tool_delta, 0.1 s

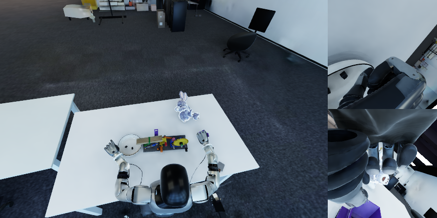R 307 927 544, 29 76 58, 55 36 -75, 14, tips 7 -82 133, 7 -109 131, 13 -77 86, 27 -80 86, 39 -82 70. L -353 932 473, -17 63 76, -65 -65 40, 33, tips 7 70 135, 3 116 134, 10 78 86, 25 81 82, 38 84 71. Camera 1011, 1 75 66, 100 -2 0

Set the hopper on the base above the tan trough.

R509525526490502511498t500500500i500500500m500500500r500500500 L500500500500500500504t500500500i500500500m500500500l500500500
